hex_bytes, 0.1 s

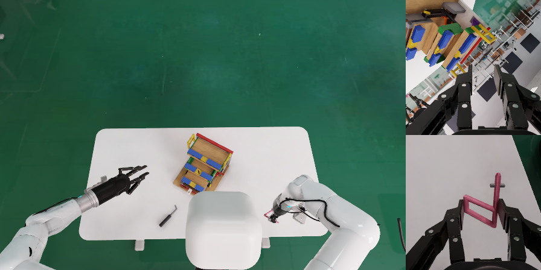R 337 1301 286, 1 100 1, -44 2 -90, 44. L -232 1130 433, 69 38 62, -22 -70 68, 28. Camera 1393, 1 88 47, 100 -1 0

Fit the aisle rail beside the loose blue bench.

7B07E175E8057E27C8FFF76D8438588167BD8C1B9A
